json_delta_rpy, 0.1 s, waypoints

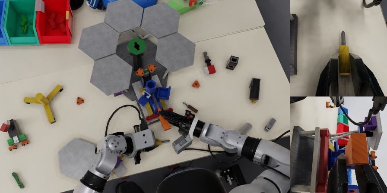R 286 -28 81, 59 80 -11, 14 3 99, 10. L 217 8 13, -2 -79 -61, -100 2 0, 12. Camera 83 70 929, 30 -7 -95, -22 -98 0

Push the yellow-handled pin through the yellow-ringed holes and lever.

{"right": {"position": {"x": 0.4, "y": -0.5, "z": -0.5}, "rotation": {"roll": 0.0, "pitch": -0.1, "yaw": 0.1}, "grip": 0.00}, "left": {"position": {"x": 0.8, "y": 3.4, "z": 19.9}, "rotation": {"roll": -0.1, "pitch": -0.1, "yaw": -0.3}, "grip": 0.00}}
